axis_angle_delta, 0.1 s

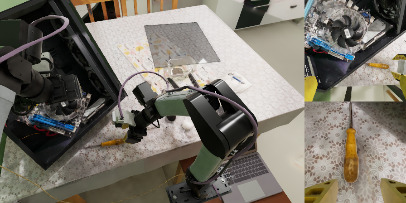R 263 -16 57, 12 67 -73, 99 -15 3, 48. L 276 145 315, 49 -2 -87, 0 -100 2, 94. Camera -124 -5 719, 59 -18 -78, -30 -95 -1

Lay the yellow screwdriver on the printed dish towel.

right position: -0.7 0.4 -0.1; rotation: 0.57 0.79 0.21 2.5; gripper: 4.8
